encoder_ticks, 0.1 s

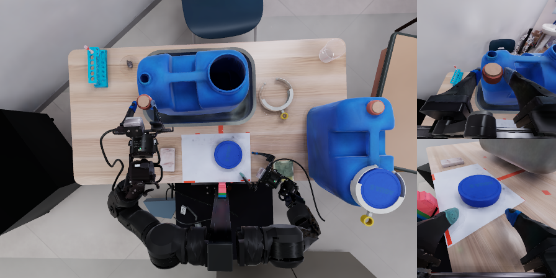R joints -8 32 -34 49 -11 23 52, 168 -106 28, 50 79 -35, 85 -53 1, 93. L joints -34 -48 11 122 -39 30 66, 392 214 438, 96 2 -26, 2 -100 0, 43. Camera 304 0 1214, -2 5 -100, -3 -100 -4
1951,2409,1666,2609,1924,2307,2638,93,1657,1506,2168,3439,1609,2394,2799,43

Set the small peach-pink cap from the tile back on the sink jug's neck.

1951,2409,1666,2609,1924,2307,2638,94,1636,1548,2166,3417,1645,2366,2823,36
